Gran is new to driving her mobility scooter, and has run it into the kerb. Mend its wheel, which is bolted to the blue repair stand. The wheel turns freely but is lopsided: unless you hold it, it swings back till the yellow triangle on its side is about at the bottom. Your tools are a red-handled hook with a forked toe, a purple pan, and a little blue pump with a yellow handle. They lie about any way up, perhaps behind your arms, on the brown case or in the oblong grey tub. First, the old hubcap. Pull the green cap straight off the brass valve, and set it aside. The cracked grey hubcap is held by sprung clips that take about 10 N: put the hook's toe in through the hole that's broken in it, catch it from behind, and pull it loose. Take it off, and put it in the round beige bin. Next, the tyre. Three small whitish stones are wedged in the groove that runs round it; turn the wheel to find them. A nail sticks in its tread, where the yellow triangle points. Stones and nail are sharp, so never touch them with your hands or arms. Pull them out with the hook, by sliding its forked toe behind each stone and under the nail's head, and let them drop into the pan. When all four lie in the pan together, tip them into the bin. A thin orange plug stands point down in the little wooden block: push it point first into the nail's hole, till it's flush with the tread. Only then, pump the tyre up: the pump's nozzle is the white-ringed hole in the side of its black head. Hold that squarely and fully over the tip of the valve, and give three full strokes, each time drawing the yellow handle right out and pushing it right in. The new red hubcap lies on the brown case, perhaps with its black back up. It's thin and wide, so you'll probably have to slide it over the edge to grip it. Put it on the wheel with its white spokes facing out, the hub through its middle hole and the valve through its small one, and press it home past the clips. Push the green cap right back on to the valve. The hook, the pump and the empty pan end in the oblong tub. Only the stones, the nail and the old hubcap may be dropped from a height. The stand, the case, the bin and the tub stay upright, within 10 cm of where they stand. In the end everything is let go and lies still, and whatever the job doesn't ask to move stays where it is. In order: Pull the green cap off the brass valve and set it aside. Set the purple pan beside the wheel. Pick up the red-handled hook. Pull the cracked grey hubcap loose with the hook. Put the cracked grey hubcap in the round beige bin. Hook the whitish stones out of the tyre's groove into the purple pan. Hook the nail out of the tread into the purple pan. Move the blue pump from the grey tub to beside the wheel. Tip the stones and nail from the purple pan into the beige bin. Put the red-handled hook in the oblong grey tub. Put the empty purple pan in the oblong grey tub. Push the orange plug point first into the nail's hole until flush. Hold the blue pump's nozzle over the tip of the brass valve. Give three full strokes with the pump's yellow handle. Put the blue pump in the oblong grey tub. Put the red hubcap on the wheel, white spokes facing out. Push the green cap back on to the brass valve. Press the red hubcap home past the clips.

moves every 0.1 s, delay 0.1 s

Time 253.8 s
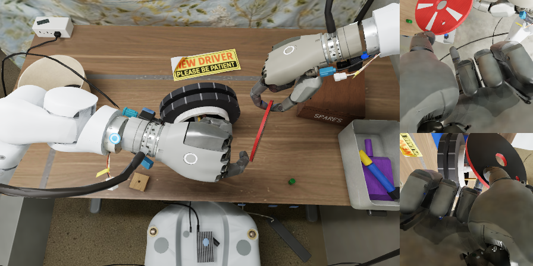C566 R532621314499599488591496458004e614594253 L514618289557561555582460459032e394617248

R489498499510495493498 L511500501508506504500
R495497498504498498498 L508501502503503501500
R499497500 L506505505e496488505
R500498500 L506505505e494486504
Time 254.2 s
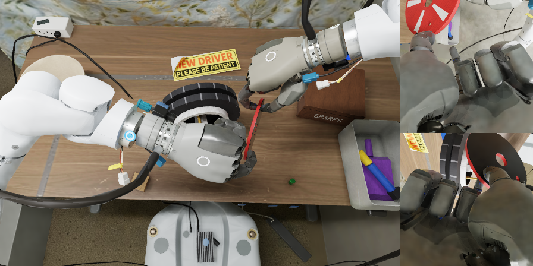C566 R530621313505600496592494461004e615590253 L518618290559559555581465452032e396614253

Re503489500 L503506506
Re503488500 L504505505
R502499501 L505504504
L505504504
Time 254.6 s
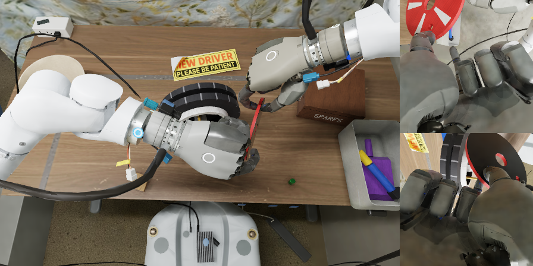C566 R530621313505600496592494461004e615588253 L519621292558560556581466452032e395611254

L504503503e498493503
L502501501e496492502
hold
hold
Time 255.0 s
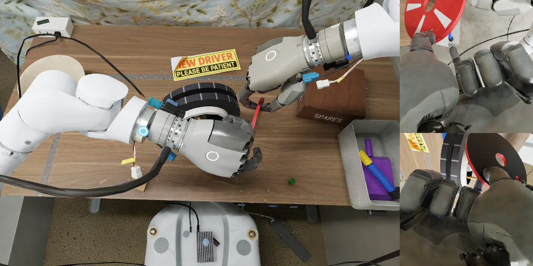C566 R530621313505600496592494461004e615588253 L520622293558560556581466452032e395610255

hold
hold
hold
L503503503504499503500
L506506506506497506500
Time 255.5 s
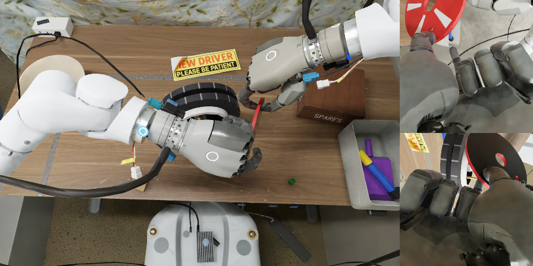C566 R530621313505600496592494461004e616587253 L521622294556560557582468453032e395610256

L507505504505497506500
L507503502504498504500
L505504503503499503496
L505504503e501494505
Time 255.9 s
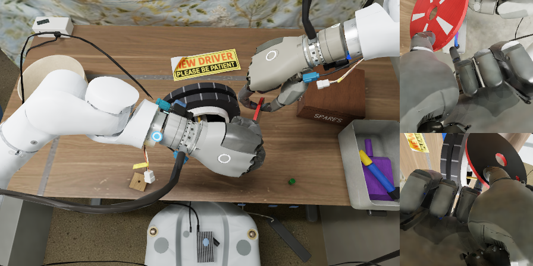C566 R530621313505600496592494461004e616587253 L523624295550560563586476454030e397609258

L504504504e500494504
L503505506
L502504504
hold
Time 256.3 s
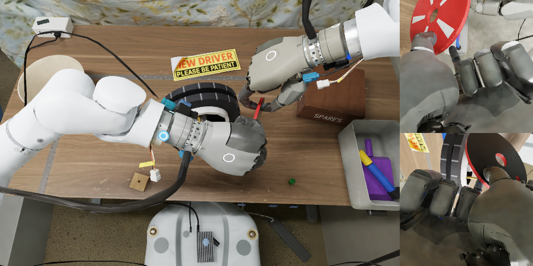C566 R530621313505600496592494461004e616587253 L524626297550560563586477454028e398608260

L501500500500500500474
L500499501500500500474
L500499500
hold
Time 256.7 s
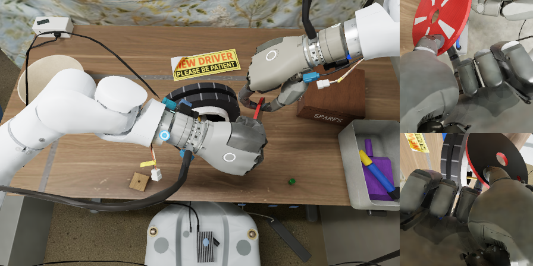C566 R530621313505600497592494461004e616587253 L524626297550560563586477454005e398608260

hold
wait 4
R500500500500500500524
R500500500500500500524
R500500500500500500514
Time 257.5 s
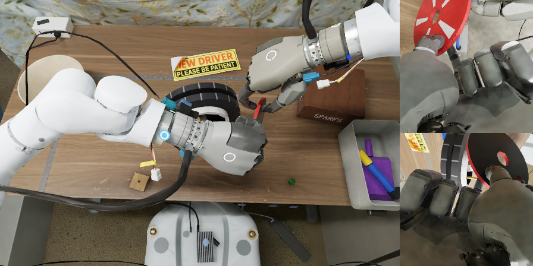C566 R530621313505600497592494461021e616587253 L524626297550560563586477454005e398608260

hold
hold
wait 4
R500485500500500500505
R500470501500500500505
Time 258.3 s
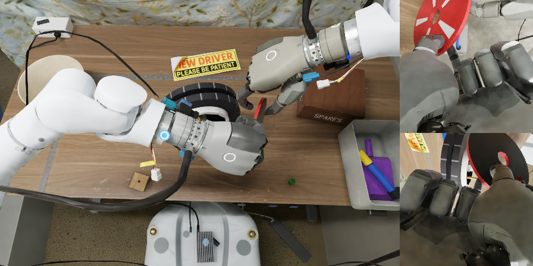C566 R530620313505600496592494461023e616587253 L524626297550560563586477454005e398608260

R500467503
R515478505 L497503496496495497499
R529488506501501502500e508484490 L494506492492490494499
R528494507e509485489 L493509492493491496499
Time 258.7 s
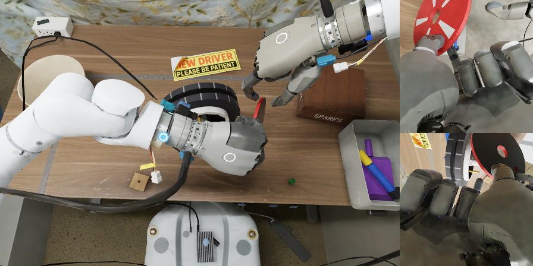C566 R534610314503600497592496462026e616583253 L524625295548561563587471461005e396610256

R529501511500505504505 L493510492493492496499
R530505515500507509505 L494507492492491495499
R536510518499509510500 L493509491492491495499
R524508511499506505500 L495507493495495497499
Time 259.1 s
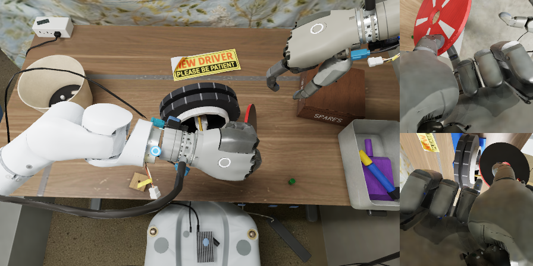C566 R546610319492600497589506455030e620581248 L522628293545563563589462475005e391613248

R518516505499506504500 L495507493494495497499
R519524503499506506500 L495505495493492496499
R527533503497508505500 L494508493492491495499
R519524502497506503500 L495507493495494497499
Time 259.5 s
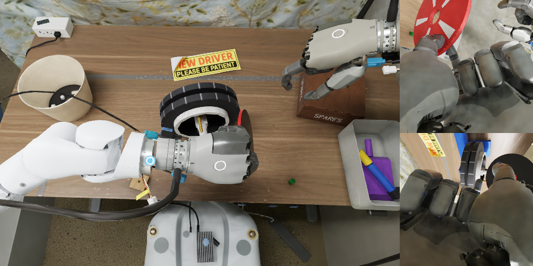C566 R553618321484599497584512447030e622584243 L520629291543566562588455487005e388615240

R515524497498505502505 L495507493494494497499
R514529495498505503505 L495506494493493496499
R517536492497506502500e504514482 L494508494492492495499
R512527494497505501500e502513487 L495507494494494497499
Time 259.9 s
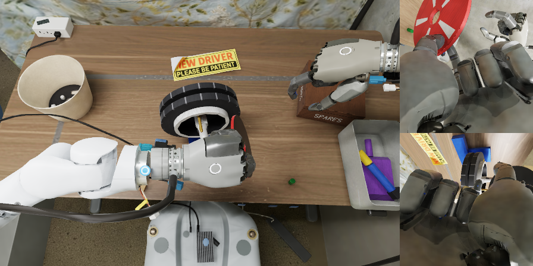C566 R559629320481598496580513441033e624586237 L518630290541568560586449499005e385616233

R510526492497504501500 L495507494494494497499
R511530491498505501500 L495506495493492496499
R514536488497505500500 L494508494492491495499
R510527490497503499500 L496507494494495497499
